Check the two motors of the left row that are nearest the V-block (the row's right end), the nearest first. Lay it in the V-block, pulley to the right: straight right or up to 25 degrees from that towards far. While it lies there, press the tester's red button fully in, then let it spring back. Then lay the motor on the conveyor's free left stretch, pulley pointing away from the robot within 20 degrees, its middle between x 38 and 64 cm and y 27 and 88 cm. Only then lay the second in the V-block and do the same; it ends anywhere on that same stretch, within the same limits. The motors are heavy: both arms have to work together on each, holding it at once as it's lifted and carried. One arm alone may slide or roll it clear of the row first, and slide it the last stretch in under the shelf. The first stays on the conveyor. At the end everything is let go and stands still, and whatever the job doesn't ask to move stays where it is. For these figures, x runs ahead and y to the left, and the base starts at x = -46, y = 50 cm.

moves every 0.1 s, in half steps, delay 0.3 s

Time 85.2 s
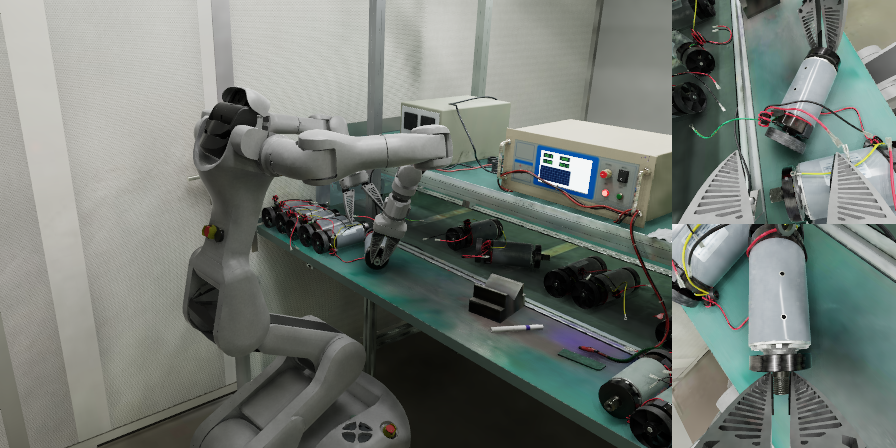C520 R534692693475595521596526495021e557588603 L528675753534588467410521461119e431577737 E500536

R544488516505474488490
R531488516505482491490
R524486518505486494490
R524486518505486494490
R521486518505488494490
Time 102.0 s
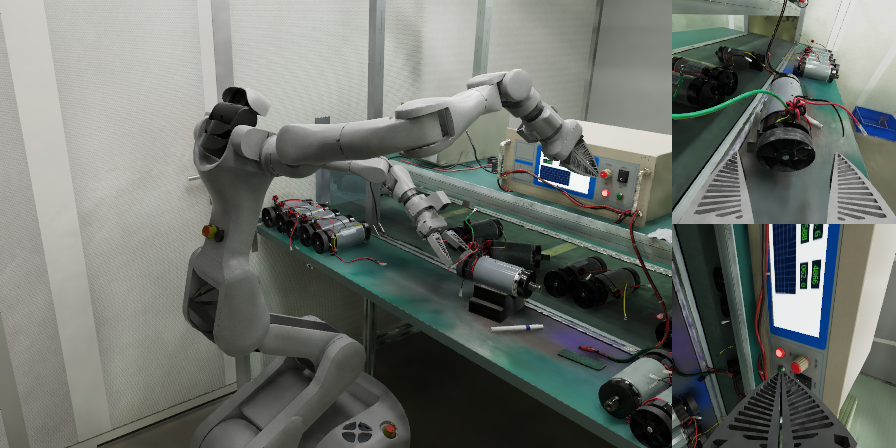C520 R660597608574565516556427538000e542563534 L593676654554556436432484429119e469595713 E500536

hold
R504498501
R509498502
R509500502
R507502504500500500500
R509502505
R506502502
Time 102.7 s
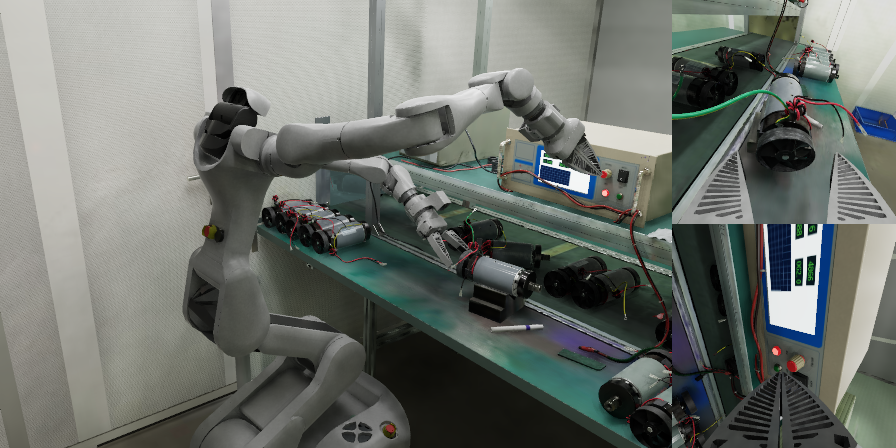C520 R662596608575565516556426538000e543562535 L593676654554556436432484429119e469595713 E500536

R503502503
R505502507
R506500508
R506502505
R506502505
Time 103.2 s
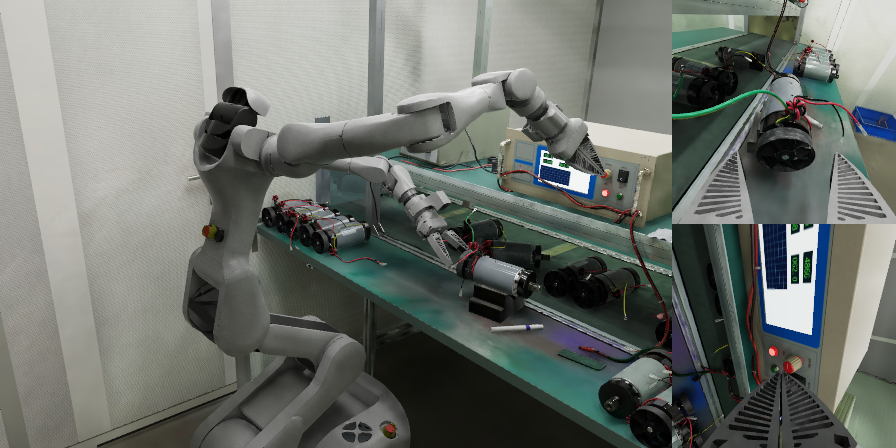C520 R664596609575564516556426538000e544561536 L593676654554556436432484429119e469595713 E500536

R505502507
R503502505
R503502505
R503500505
R505500507
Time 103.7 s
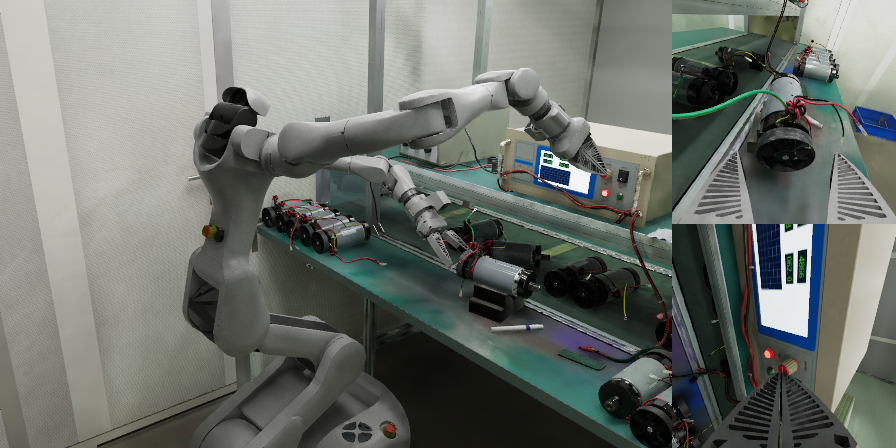C520 R666596610575564516556426538000e545560538 L593676654554556436432484429119e469595713 E500536

R505500507
R505500507
R506500505
R500500500
R500500500
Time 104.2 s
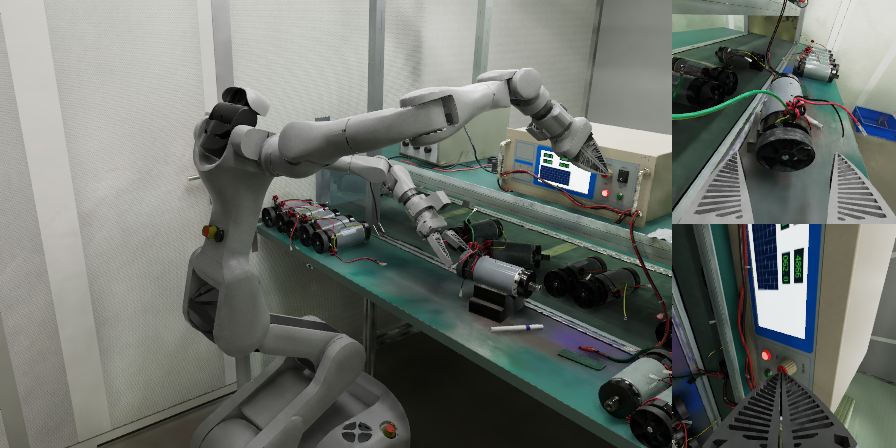C520 R667596611575565516556426538000e545559539 L593676654554556436432484429119e469595713 E500536

hold
hold
R479518488499498504514
R458536478496496507508
R447538476498494509506
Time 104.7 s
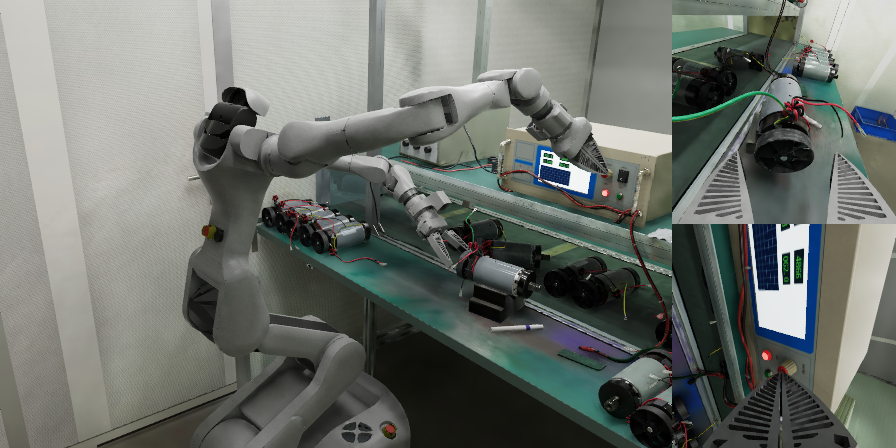C520 R667596611574565516556426538000e545559539 L593675653553556436431484429119e469595713 E500536

R449540489498492512509
R454546498497490516510
R457554498494488516506
R477534496497492510500
R477536502495492512514
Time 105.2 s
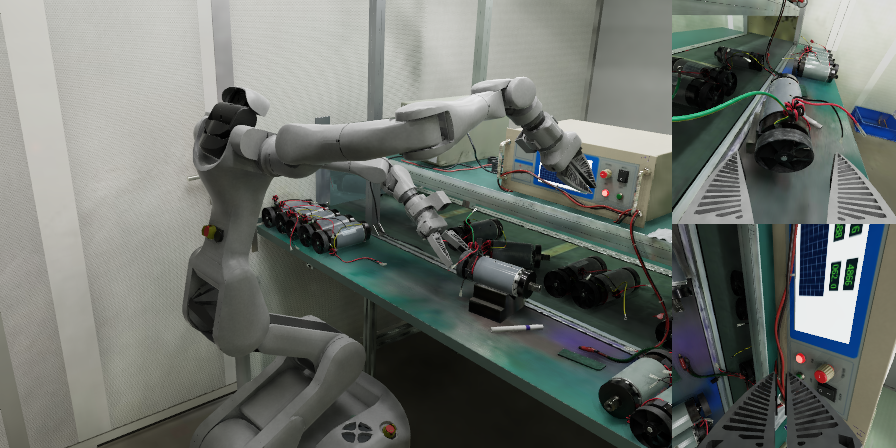C520 R657606607568572517561433542013e542565533 L593675653553556436431484429119e469595713 E500536

R471552504493490518513
R465564504492488522507
R466568503490488521514
R468570504490486521514
R466572506492486522507
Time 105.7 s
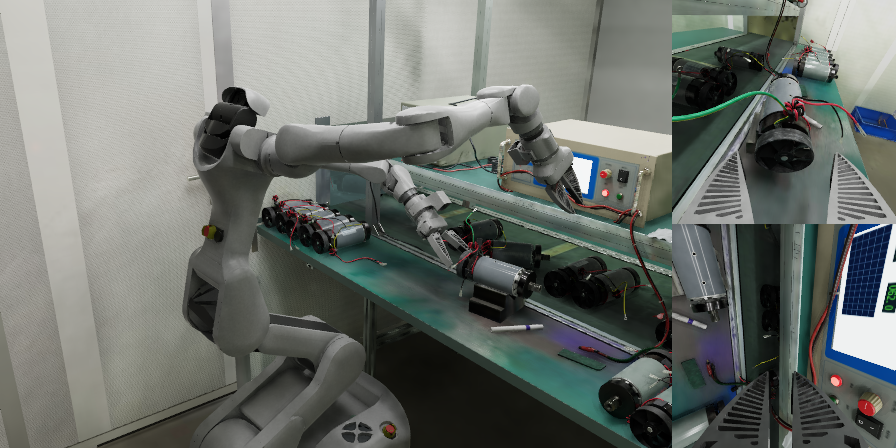C520 R649618607556581518565443551028e542566533 L593675653553556436431484429119e469595713 E500536

R468572504492488519511
R468574504493490518511
R468574507493490518506
R482546503494494510500
R482548503496496507507
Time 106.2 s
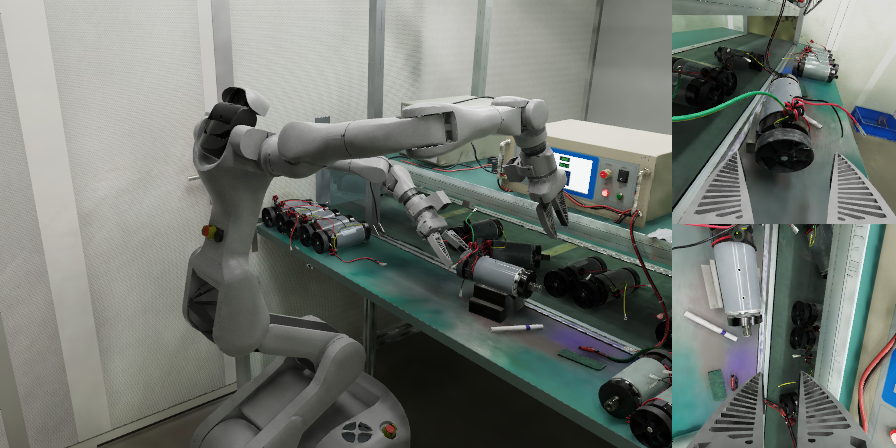C520 R642635609540590518567458561048e544565536 L593675653553556436431484429119e469595713 E500536

R477560509498494509507
R472568508497494510500
R481546505496496507500
R486536504498496506500
R488536505
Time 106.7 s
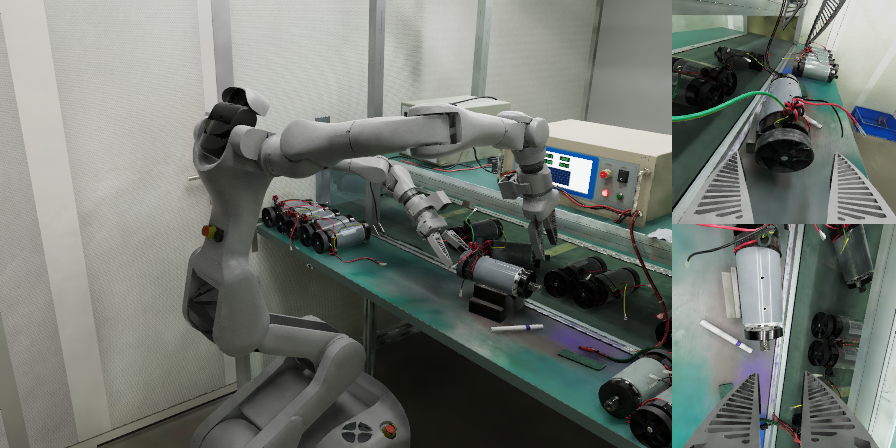C520 R637649610531594516567466566056e546566539 L593675653553556436431484429119e469595713 E500536

R486536504
R487532502
R491528498
R493522496
R495518496
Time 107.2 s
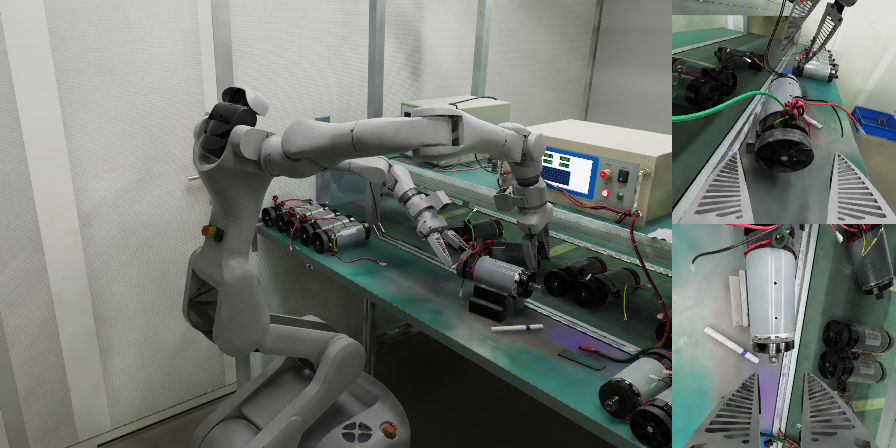C520 R633658612528595516567469568057e547568540 L593675653553556436431484429119e469595713 E500536

R495516496499500502500
R495516496
R497514497
R496514499
R496512499
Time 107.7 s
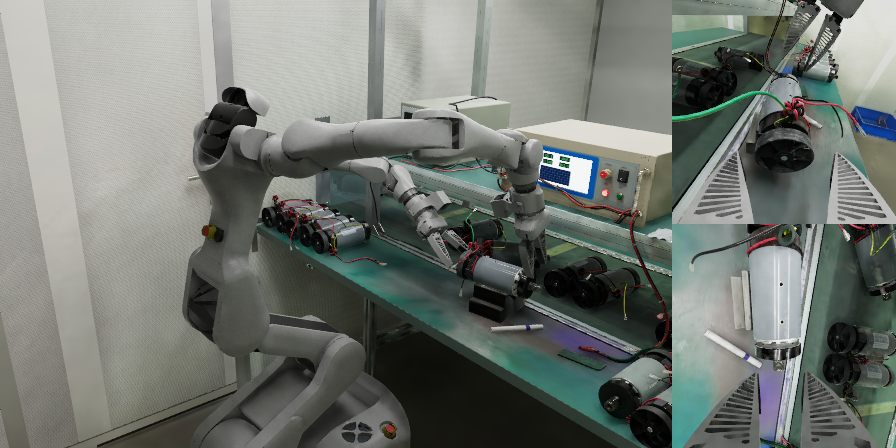C520 R632662612527595516567469568057e547569540 L593675653553556436431484429119e469595713 E500536

R497508497
R498506496
R498504496
R498504496
R500502497
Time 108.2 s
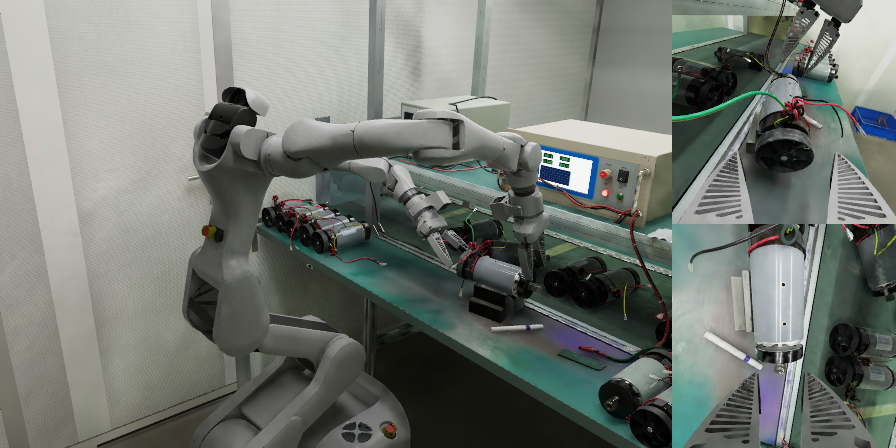C520 R632664612527595516567470568057e548569540 L593675653553556436431484429119e469595712 E500536

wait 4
R509526502497498500500 L512514489497498497500
R515552507494496498500 L523530475495498496500
R511562512496496499492 L528538466
R508558509497498500492 L527534462496500499500
R506544508500500500491 L520526467
R504534508502498501495e508518512 L515520473
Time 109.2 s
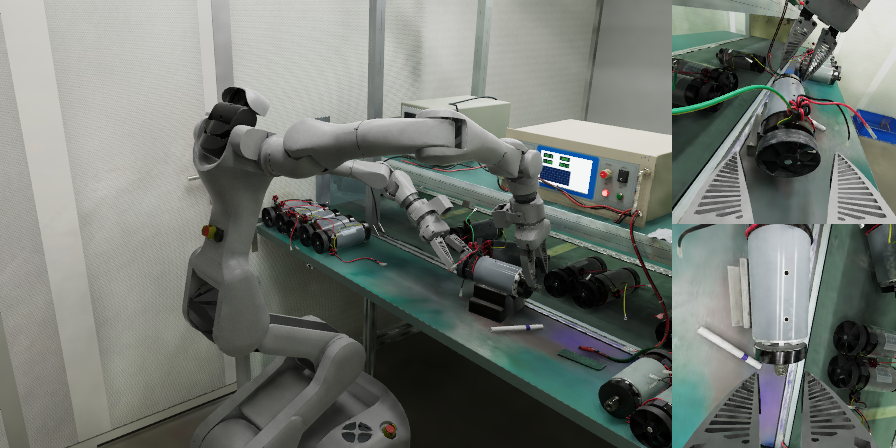C520 R634670612528595514566470569055e549570543 L596679651555554436432484428119e471597709 E500536

R502516507502498501475 L507510482500502500495
R499508502499500502478 L502504491500502500495
R499500504500500500492
R497500503 Le495504506
R497500503 Le495504509
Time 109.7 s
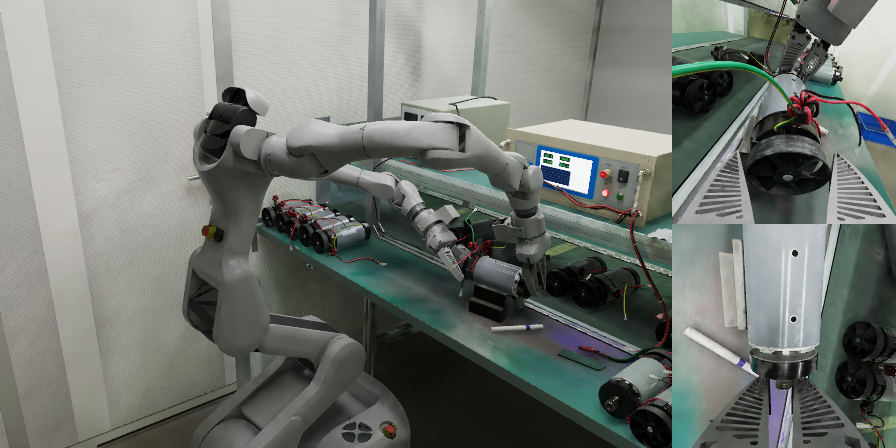C520 R636678613528595513565471570025e552572546 L600683646555552435432483429117e477600699 E500536

L500504500
R497500503500500500488 L500504500502498501473
R497500503500500500488 L500504500502498501473
R497500503502500501488 L500504500500498500474
hold
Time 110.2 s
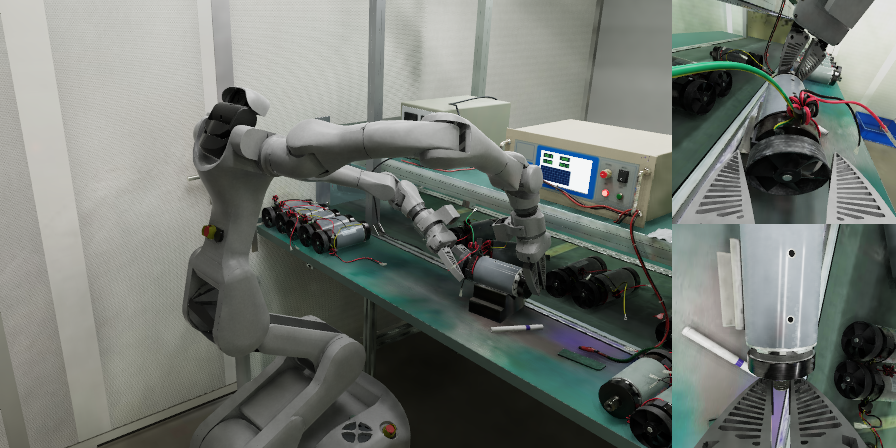C520 R636678614528595513565471570021e552572547 L600683646555552435431484429116e477601699 E500536

R497500503
R497500503
R497500503
R497500503 L500504500
R497500503 L500504500
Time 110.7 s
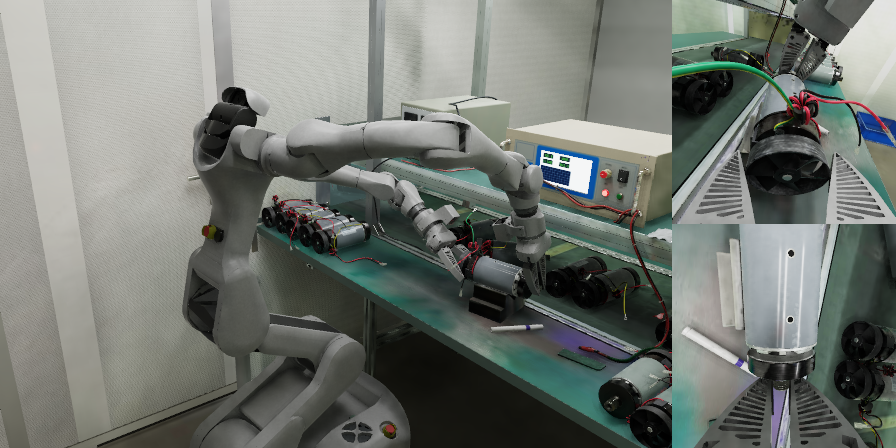C520 R636678614528595513565471570021e552572546 L600683646556552435432484429116e476601700 E500536

R497500503 L500504500
R497492503 L500496500
R497484503 L499488502
R496468507 L499472504
R495454512 L499454510e491474526
R499448520 L503444515
R501446527 L506440524
R503462521 L507456516
R508474515 L511468509
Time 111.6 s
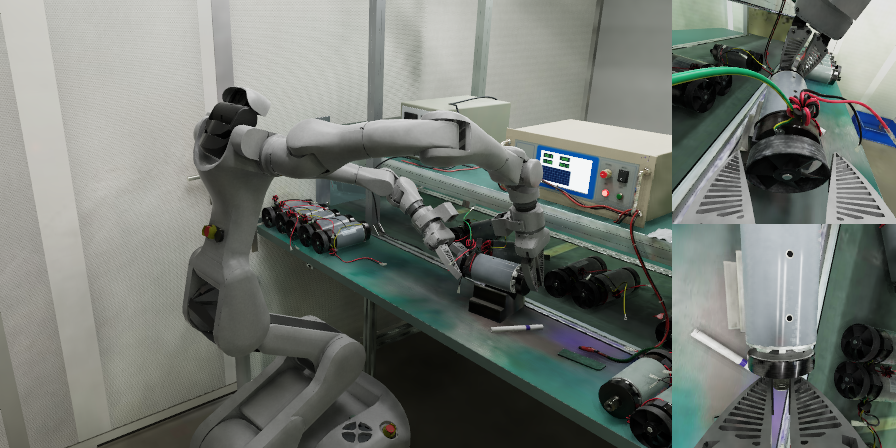C520 R634675614526596512566473570021e552571546 L598681646554553435432483429115e474599704 E500536

R508482509 L510476503
R508484506 L510478503
R508484506 L510478503
R509484508 L512478502
R509484508 L512478502
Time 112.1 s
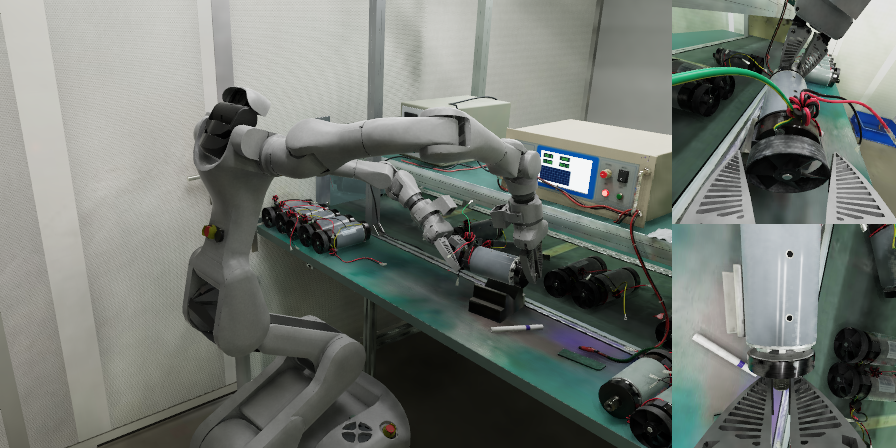C520 R634671616526596513566473570021e552569547 L598677649554554435432483429115e472597707 E500536

R508484506 L512478502
R505478522504500495490 L507472519502498494490
R497472537505498494490 L500468534504498493490
R489476559509496489490 L490472555509498489490
R485480571513496485490 L484476565512496486490
R488484555510496488490 L490480549510498488490
R484488552513496488490 L487484549512498486490
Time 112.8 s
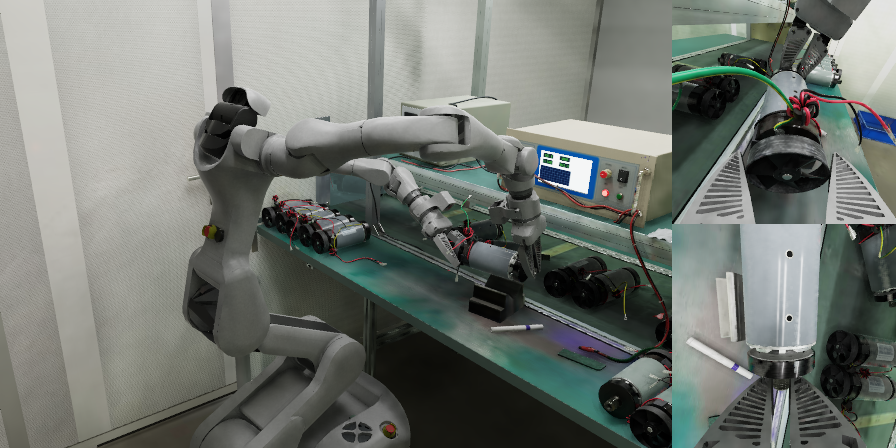C520 R633668621529595515565469570021e552569546 L597674653557553437432487428115e470596711 E500536

R484488565516496485490 L486486559517496483490
R482490561514496486490 L485486555514496486490
R482492561514496486490 L483488557514496486490
R482492571519496484490 L483488564517496483490e443512533
R484492562516496485490 L483488557514496483490e448514527
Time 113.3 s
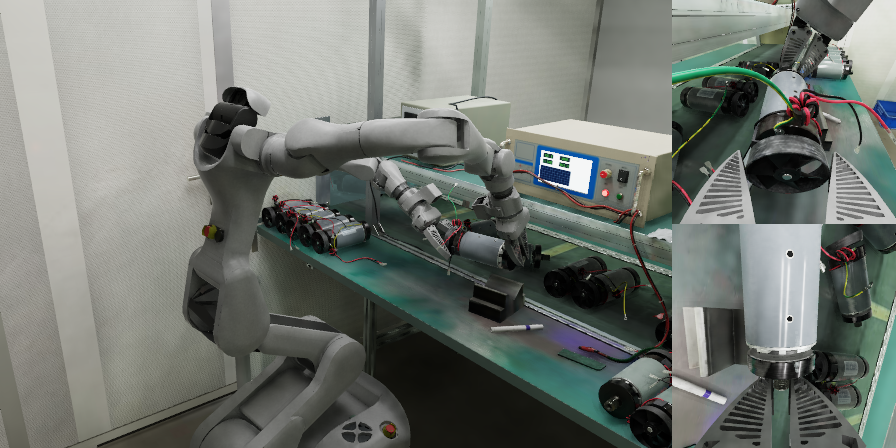C520 R630666636539588526558454567021e551570544 L593672668564554445434502425115e458595722 E500536

R481498560513494488490 L477494552513494488490
R477500567515492489490 L475494557515494489490
R480498564515492489490 L476492556515494489490
R475504563513494490490 L473496553513494490490
R474506567515492492490 L469498555513492490490
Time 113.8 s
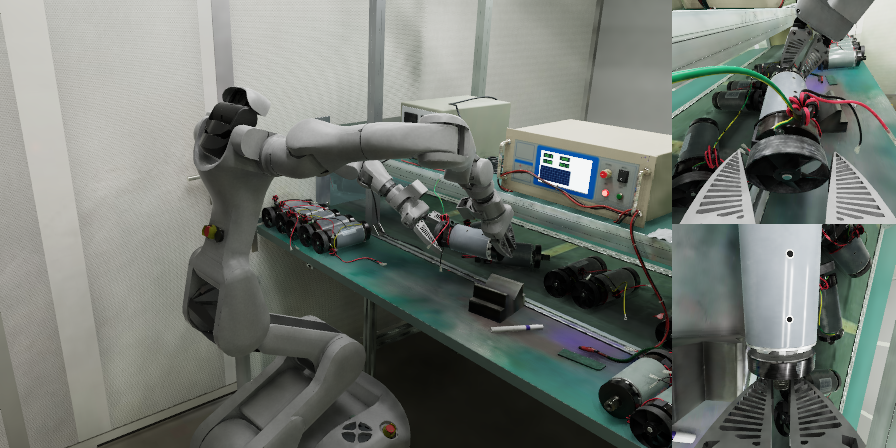C520 R626665651547579539550440562021e551572545 L588671682572553455439519423115e446596730 E500536

R477504562512492492490 L473496550512492492490e449510514
R474506562512492495490 L469498549514492493490e448508511
R472508568512490495490 L466500552514492493490
R472508560512490495490 L467500548512492495490
R473508563511490496490 L467500548511490496490
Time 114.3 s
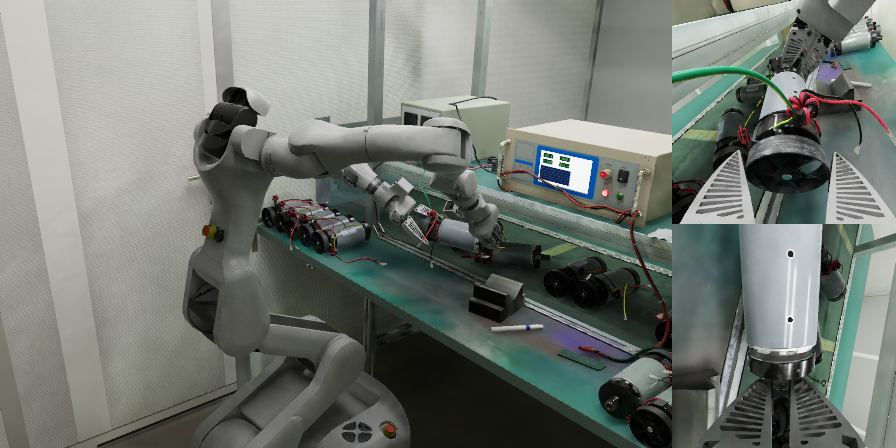C520 R620666667550570550542429557021e554575549 L581671696578553466445532423115e434596734 E500536

R472508568511490496490 L463500550513490498490
R473508563511490496490 L467500548513490498490
R470510564511490499490 L466500547511490499490
R467510567511490499490 L463500547511490499490
R470506564511490499490e505530525 L467500545511490499490e456504499
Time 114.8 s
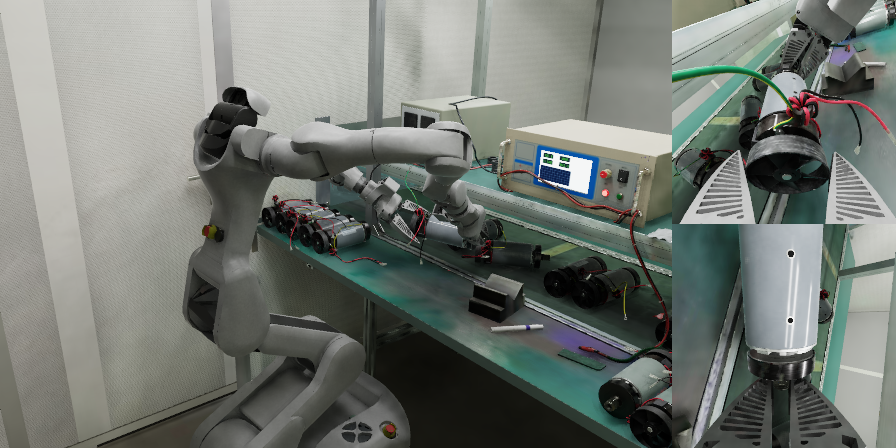C520 R614669682548564560535423553021e557579556 L573672709582553478452541422115e423595737 E500536

R470508564511490499490e505532525 L465502544511490499490e457506498
R466512568511488499490 L461506546511490499490
R467512561508488499490 L464506543510490501490
R471504565510490501490 L467498545510490501490
R469506571510490501490 L466498547510490501490
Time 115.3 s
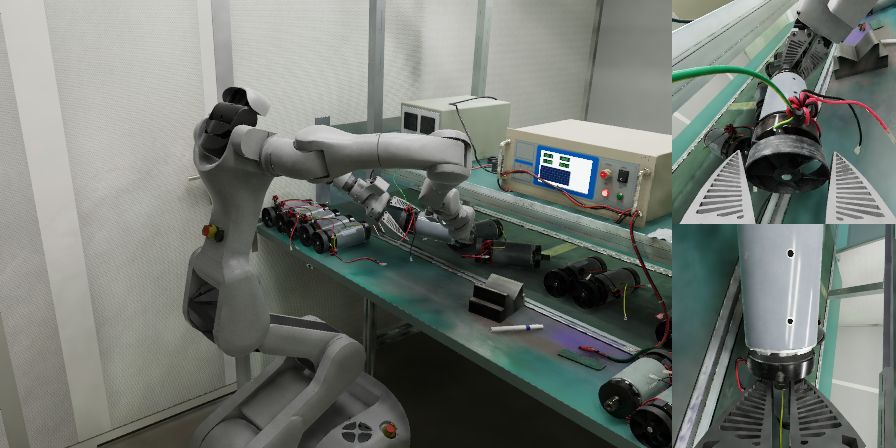C520 R607672697543558569532419549021e559584563 L564672720583555490459547422115e414594737 E500536

R471504565510490501490 L470498545510490501490
R471504565510490501490e498534530 L470498545510490501490
R470506569509490502490e497538534 L470498548509490502490
R470508564509490502490 L471500544509492502490
R470508564506488502490 L471502544507490504490e475502495
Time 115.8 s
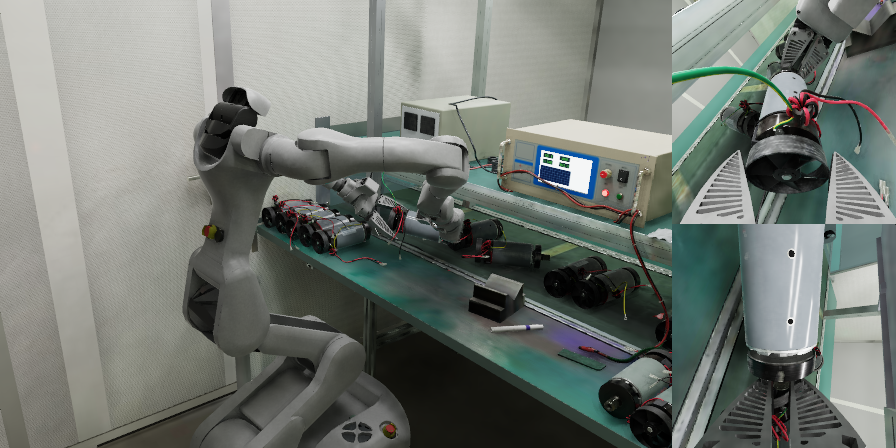C520 R600676711536555576529416547021e560590572 L555674731582557501465552422115e406592737 E500536

R470506572506488502490 L470498548507488504490e477502493
R473504566506490502490 L472502545506490502490
R470510564505490504490 L474506543503490505490
R472510570503488505490 L476502547502490507490
R477504567503490505490 L480498546503490505490
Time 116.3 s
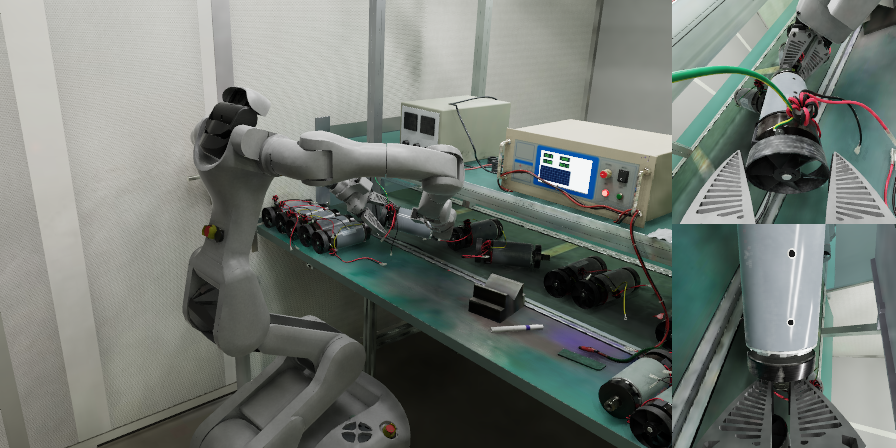C520 R594680727528552581528415545021e559597582 L548675742579560511470554421115e401591736 E500536

R480508567500490506490 L484500547502490504490
R482514568500490506490e472540558 L487506547499490504490
R484512565500492506490e468544557 L491506545500490506490
R489506538502494504490 L495500525500494503490
R494508529 L501506517e504514498
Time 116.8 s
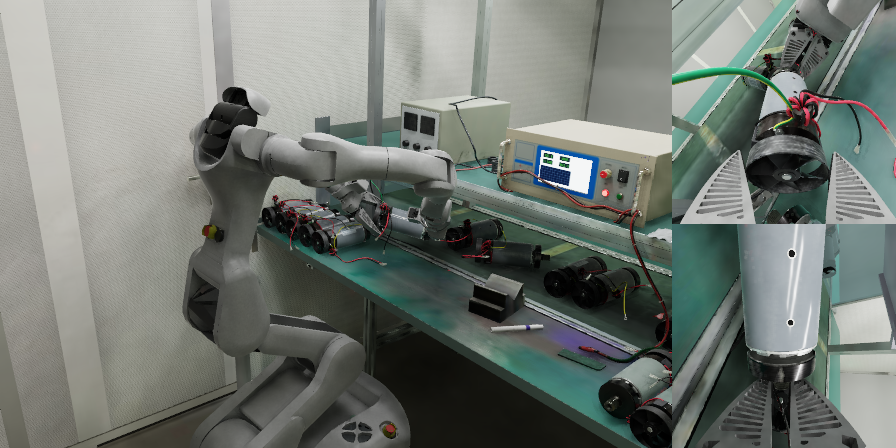C520 R589685741518554582528417549021e556603595 L542678752574564518474552419114e400590736 E500536

R498508530503496500490 L507508519502498501490e507518498
R498512530502496501490 L506514521502496501490
R496510526 L504512517
R496502523 L503506515503498500490
R497496516503498500490 L505500510
